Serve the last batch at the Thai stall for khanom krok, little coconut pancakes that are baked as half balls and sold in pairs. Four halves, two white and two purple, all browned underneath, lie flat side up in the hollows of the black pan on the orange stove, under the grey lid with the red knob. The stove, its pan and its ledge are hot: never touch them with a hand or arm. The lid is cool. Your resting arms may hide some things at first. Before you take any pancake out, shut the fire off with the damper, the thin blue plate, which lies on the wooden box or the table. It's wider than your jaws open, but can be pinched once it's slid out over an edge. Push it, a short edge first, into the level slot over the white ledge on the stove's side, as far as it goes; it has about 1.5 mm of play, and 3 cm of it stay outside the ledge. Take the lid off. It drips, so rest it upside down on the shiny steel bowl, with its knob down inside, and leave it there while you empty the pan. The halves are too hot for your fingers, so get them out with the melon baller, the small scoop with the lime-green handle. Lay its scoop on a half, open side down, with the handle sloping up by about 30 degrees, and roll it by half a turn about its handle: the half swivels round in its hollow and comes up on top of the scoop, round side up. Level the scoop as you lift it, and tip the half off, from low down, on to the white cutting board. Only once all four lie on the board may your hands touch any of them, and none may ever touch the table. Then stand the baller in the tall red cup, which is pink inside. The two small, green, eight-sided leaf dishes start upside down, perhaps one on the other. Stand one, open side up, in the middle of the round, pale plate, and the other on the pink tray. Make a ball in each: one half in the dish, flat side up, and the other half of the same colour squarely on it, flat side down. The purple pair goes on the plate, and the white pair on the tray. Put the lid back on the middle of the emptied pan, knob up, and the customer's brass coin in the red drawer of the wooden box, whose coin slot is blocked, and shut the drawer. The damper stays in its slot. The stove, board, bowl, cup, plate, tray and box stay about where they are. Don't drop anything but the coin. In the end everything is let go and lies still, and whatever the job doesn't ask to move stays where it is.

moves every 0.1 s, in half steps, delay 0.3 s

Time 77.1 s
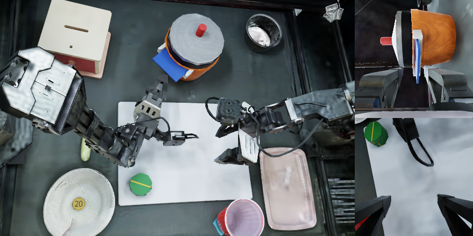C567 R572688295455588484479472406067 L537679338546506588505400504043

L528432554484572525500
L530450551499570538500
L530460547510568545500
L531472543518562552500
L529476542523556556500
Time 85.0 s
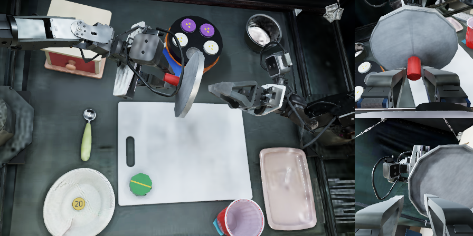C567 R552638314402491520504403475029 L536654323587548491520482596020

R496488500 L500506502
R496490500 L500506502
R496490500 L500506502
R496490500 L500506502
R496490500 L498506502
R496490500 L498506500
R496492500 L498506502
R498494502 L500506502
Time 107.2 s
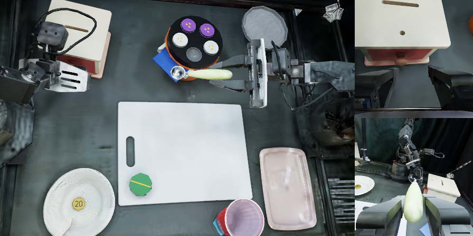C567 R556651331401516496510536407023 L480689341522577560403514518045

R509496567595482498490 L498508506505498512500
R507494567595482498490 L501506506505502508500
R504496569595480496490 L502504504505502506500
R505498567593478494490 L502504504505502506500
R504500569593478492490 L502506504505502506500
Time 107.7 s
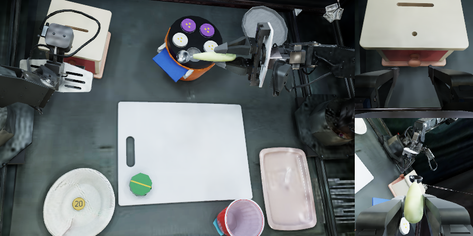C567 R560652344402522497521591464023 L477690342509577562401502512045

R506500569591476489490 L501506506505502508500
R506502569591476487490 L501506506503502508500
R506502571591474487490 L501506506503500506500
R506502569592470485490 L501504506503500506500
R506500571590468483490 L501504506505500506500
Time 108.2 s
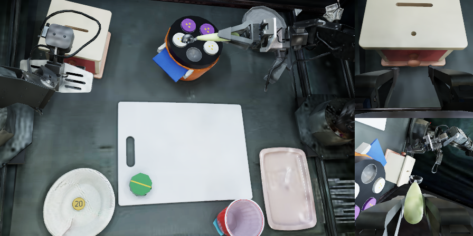C567 R562652357405531498526586544023 L477690341510577563401502513045

R508502571588468483490 L501504506505500506500
R507500565582468483490 L501504506505502506500
R505500561576470482490 L501504506503502506500
R502512548555478487490 L501506506503502506500
R501524538537484491490 L501506506503500506500
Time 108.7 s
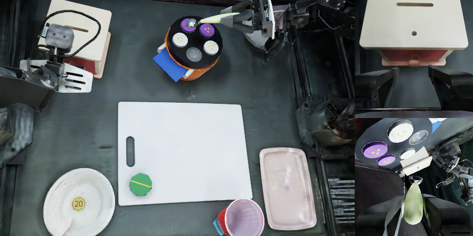C567 R565653370410543499513529595023 L477690341510577563401502513045

R498532526516494495490 L502506504503500506500
R496532520 L500504506505500508500
R495520514 L501504506505502506500
R497514510496504502490 L501504506505502506500
R499508510 L501504506503502506500
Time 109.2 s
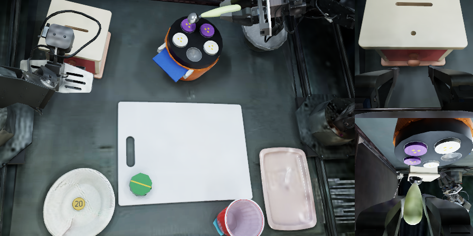C567 R566657376413549501500499600023 L477690341510577563401502513045

R499508508496504500490 L502506504503500506500
R501508508496506500490 L501506506503500506500
R501508508496506500490 L501506506503500506500
R499506508 L501506506503500506500
R499502508 L502504504503502506500
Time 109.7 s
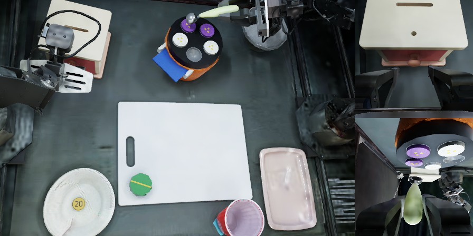C567 R565658376413549501501499600023 L477690341510577563401502513045

R499504508 L501504506503500506500
R499504508 L501504506505500506500
R499504508 L501504506505502506500
R499504508 L501504506505502506500
R499504508 L501506506503502508500
R500504506 L501506506503502508500
R500502504 L501506506503500506500
L501504506505500506500
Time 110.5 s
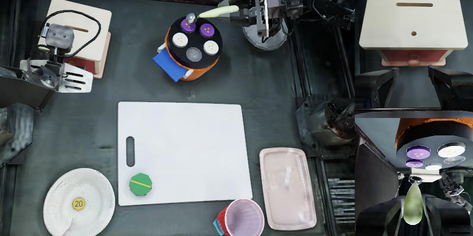C567 R565659376413549502502499600023 L477690341510577563401502513045

L501504506505500506500
L501504506503500506500
L501504506503502506500
L503504506505502506500
R500506500 L503504506505502506500
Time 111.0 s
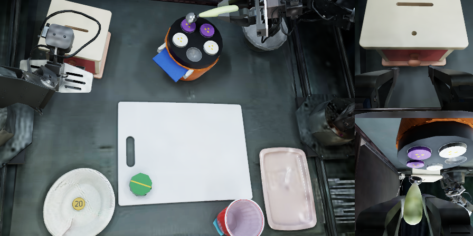C567 R565659377413549502502500600023 L477690341510577563401502513045

R500512500 L501504506503500506500
R500518500 L501504506503500506500
R500520500 L501504506503500506500
R500520500500498498490 L501504506505500506500
R502518500 L501504506505502506500
R502518498 L503504506505502506500
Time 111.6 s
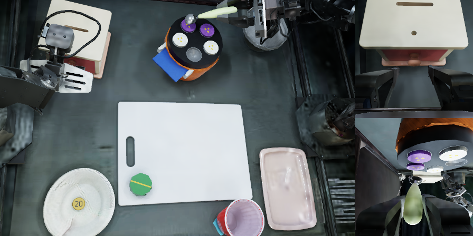C567 R565661377413549502503501600023 L477690341510577563401502513045

R502518500 L501506506503502506500
R502516500 L501504506503502506500
R502514500 L501506506503500506500
R502510500 L502506504503500506500
R502506500 L501504506505500506500
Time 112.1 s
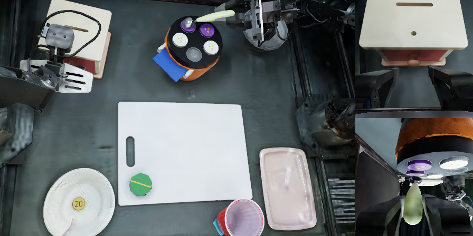C567 R565665377413549502502501600023 L478690341510577563401502513045

R502504500 L501504506505502506500
L501504506505502506500
L501506506503500506500
L501506506503500506500
L501506506503500506500
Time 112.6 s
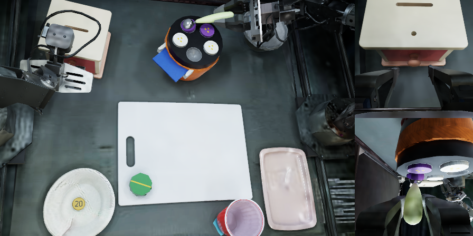C567 R565666377413549502502501600023 L477690341510577563401502513045

L501506506503502508500
L501504506503502506500
L501504506505500506500
L501504506505500506500
L501504506505500506500
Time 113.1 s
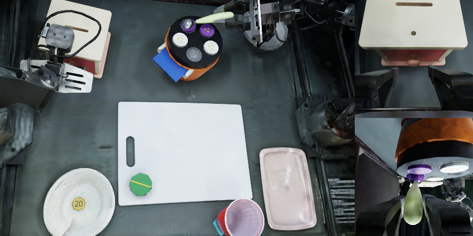C567 R565666377413549502502500600023 L478690341510577562401502513045

L501504506503502506500
L501504506503502506500
L501506506503500506500
L502504504503502506500
L501504506505500506500
R500500500482508501490 L503512512505500508500
R502500502468518501490 L504518518507500509500
R502502504448530502490 L506520521507500509500
R502504504434538501490 L502520520505500508500
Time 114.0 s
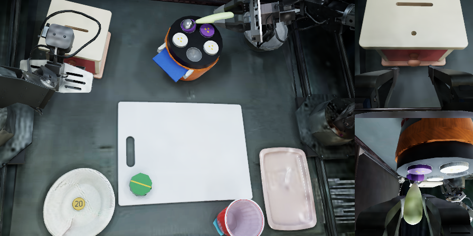C567 R565666377413549502504504600023 L478690341510577563401502513045

R502506502424544502490 L501514514505500508500
R502508500420546501490 L497510510505500508500
R500506502415548503490 L498508506503502508500
R500508500415548503490 L498508506503500506500
R502508500415548503490 L498508506503500506500
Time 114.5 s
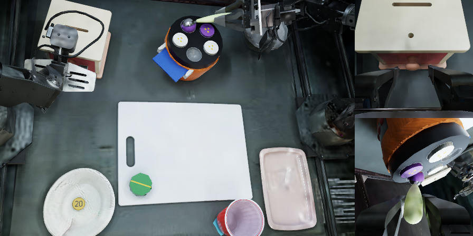C567 R566667378413550502532552579023 L479692344509576564401500513045

R502506500415548503490 L498508506503500508500
R502506498413548503490 L498508506503500508500
R502502498415548503490 L500508506503502506500
R502500496415550503490 L499506508503502506500
R500500496415548503490 L497506508505500506500
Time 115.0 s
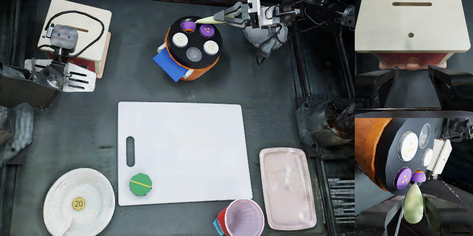C567 R567669379413550502550586513023 L478693343508577564401500513045

R500498494415548503490 L497506508505500506500
R501496492415548503490 L498508506503500508500
R501494492415548503490 L495508508503500508500
R499490490417548503490 L498508506503500508500
R499488490421546504490 L498506506503502506500
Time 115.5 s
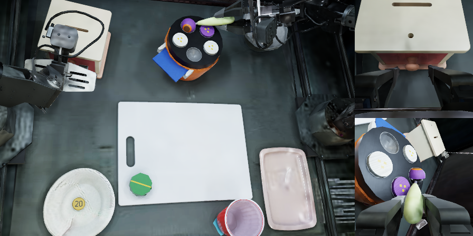C567 R568671378414551502539569439023 L479692344509576564401501512045

R497486490427542504490 L498506506503502508500
R497484490439536505490 L497506508505502508500
R497482490450530504490 L497506508505500508500
R497480492464522503490 L497506508503500506500
R497480494476514504490 L498506506503500506500
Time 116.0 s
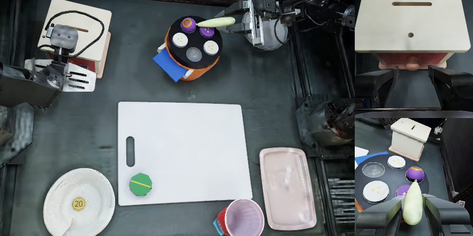C567 R569671377414551501509518402023 L479693343509577564401501513045

R496470496489506517490 L498506506503500506500
R498460496498502528490 L498506506503500506500
R502462500499502538490 L498506506503500506500
R502468500499502542490 L498506506503500506500
R502474500497502542490 L498506506503500506500
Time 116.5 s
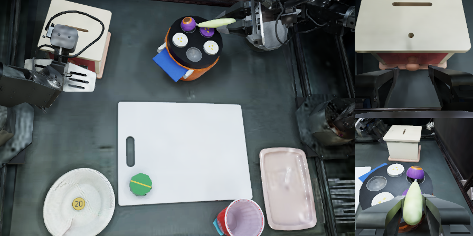C567 R569670375411546500499500400023 L478693344508577564401500513045

R500480500495502538490 L498506506503500506500
R500486502494502526490 L500506504503502506500
R498490502495502512490 L500504504
R498492502
R498494500
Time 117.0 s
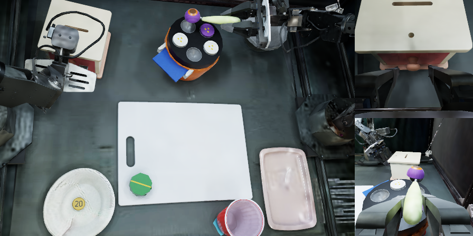C567 R570665375402521500500500400023 L478693344507576565401498513045

R498494500
R498494500
R496492500
R496492500
R498494500
R498494498
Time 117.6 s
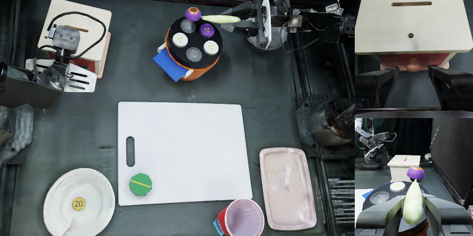C567 R570665375402521501499499400023 L478693344507576565401497514045

R498494498
R498494498
R498494498
R477486468 L501508506498498498500
R455480436500498498490 L503516514
R440480401500494496490 L501518516498500498500
R439484387500494494490 L497518512
R449494383500494494490 L496512506500500500467
R460500382500496494490 L494508501500500500467
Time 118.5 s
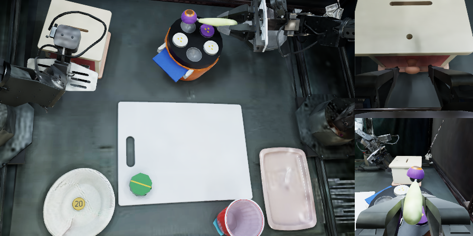C567 R564664367402522501499498400023 L479695346507576564401499513045

R472512383500496494490 L494504501500500502480
R478518380500496496490 L496502500500500500491
R490530381498496496490 L496502502500500502490
R500536382497496494490 L496502500500500502490
R509548388497496494490 L496502500
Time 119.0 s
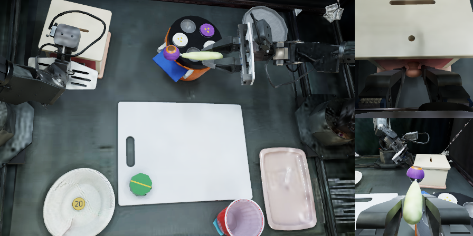C567 R555666342404527498502500400023 L479696347508576564401499512023

R515558393495498492490
R524568400495498492490 L494504473
R528572402497498494490 L490504445
R526576428 L488504425
R520576447498498496490 L486504421498502500490
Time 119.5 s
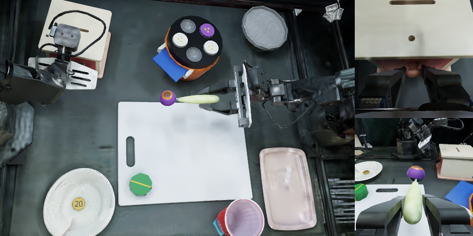C567 R557677317405532495505498400023 L479696346507576564401499512023

R510564477 L488504431
R505552490 L489504443
R500530494 L491504467498502502520
R501512492 L493504483498500502520
R501504492 L494502496500500502514
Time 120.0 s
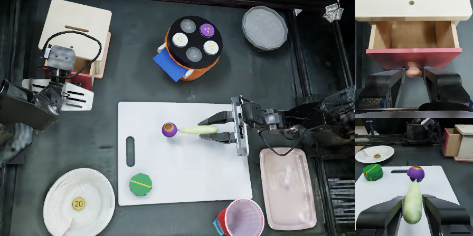C567 R561692307406535494505497400023 L477696332508576565401500512023

R501500492
R501500492
R501500492
R501500492
R501500492 L495482484
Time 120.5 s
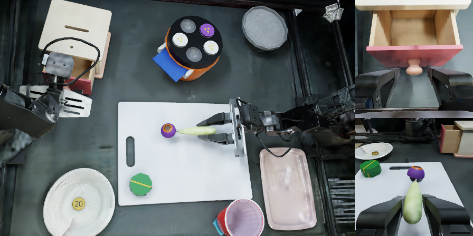C567 R561693308406535495505498400023 L477697330508576564401499513042

R501500492 L493462467
R500502494 L499440458496504502506
R502502496 L506430456492508501506
L514460423482520504500
L521496387475530510500
L529516364469536511500
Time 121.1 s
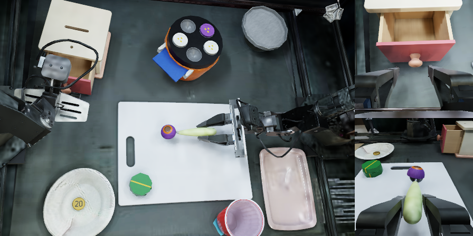C567 R561694307406534494506497400023 L476689324508577563401498515047

L530524358469538511500
L530524358467538511500
L528524356467538511500
L530522360469536511500
L527522362469536509500
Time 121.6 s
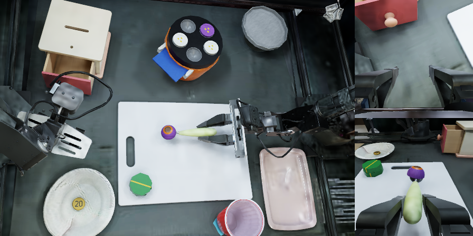C567 R561694307406535494506497400023 L481691297514590542409495540047

L524520384473528508500
L520518403477522506500
L515520441486514503500
L511524467490508499500
L507516483494502498500
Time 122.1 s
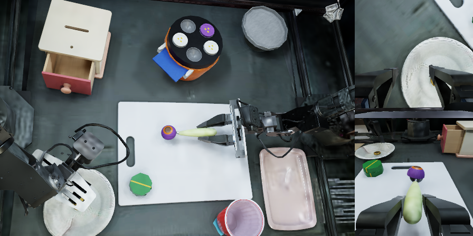C567 R561694307406534494506497400023 L486697271512597521421497561047

L505506492
hold
hold
hold
hold
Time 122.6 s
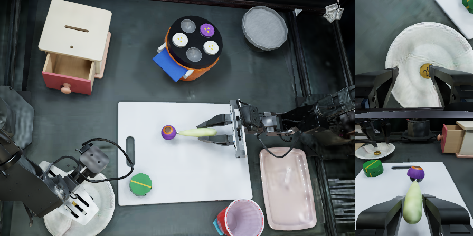C567 R561694306406534494506497400023 L487700267513598517423499564047

R498506502500500496490 L509504485
R498512500501500492490 L519508469
R496514500501500490490 L523508466
R492508501501502492490 L523504468
R492502503522492498490 L516500479
R491498507544482502490 L511496487
R490492505564472505490 L507508491
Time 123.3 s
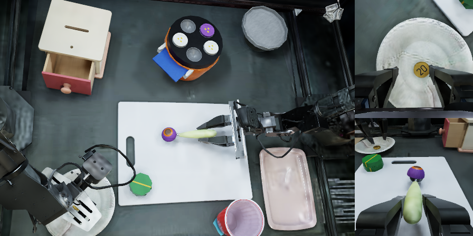C567 R562697306409540493506497400023 L489702264513598517423499564047

R490492505572468508490 L507520491
R488488499576468508490 L507522493
R486488495576468508490 L502520496
R487488487574468508490 L500512498
R485486485572468508490 L500506500
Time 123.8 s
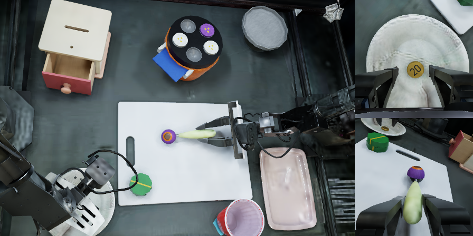C567 R561697307409542494526545415023 L491705262513598516423500564047

R485488485568470508490
R485488487566470507490
R487488487562472505490
R489488487558474505490
R489486491546480504490
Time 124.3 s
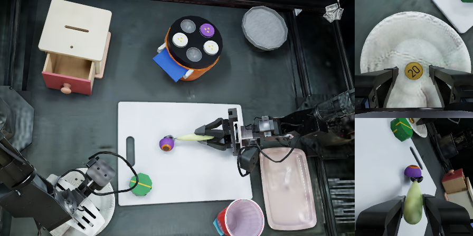C567 R560695305409540494539585465023 L491707262513598516423500564047

R491484493538484505490
R492446501522492506490
R495412510511496507490
R504388547519490518490
R515384582530486527490
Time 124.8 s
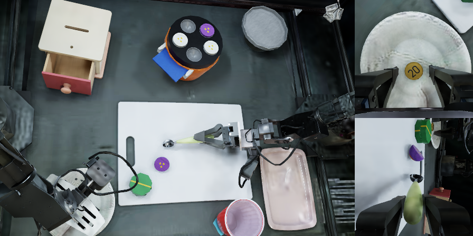C567 R559690303409540494540591506023 L491707262513598516423500564047

R526396621546486530490
R532406627554486529490
R535418629564488521490
R537426632571490518490
R539440636580490507490
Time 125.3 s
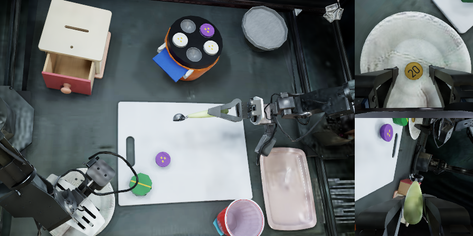C567 R563668320403525492521592532023 L491707262513598516423500564047

R539450640587490497490
R536458645592486485490
R538464648594482474490
R535480637587480465490
R532490627580480460490
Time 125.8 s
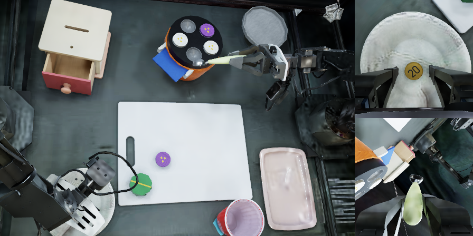C567 R572655349403524497512556582023 L491707262513598516423500564047

R520514594555484466490
R514528571536490475490
R507534543521496488490
R500530528510500497490
R498518520
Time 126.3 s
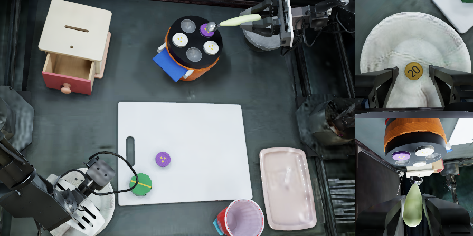C567 R579656371412548502505506600023 L491707262513598516423500564047

R501512516
R501504514
R501504514
R501504514
R501504514
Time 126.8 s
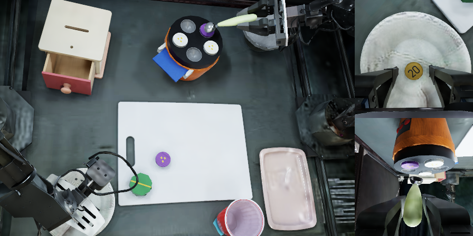C567 R578660372413549502503501600023 L491707262513598516423500564047

R501504514
R501504514
R501500512
R501500510
R501500510
R501500510
R501500508
R501500508
R500500506
R500500506
R500500506
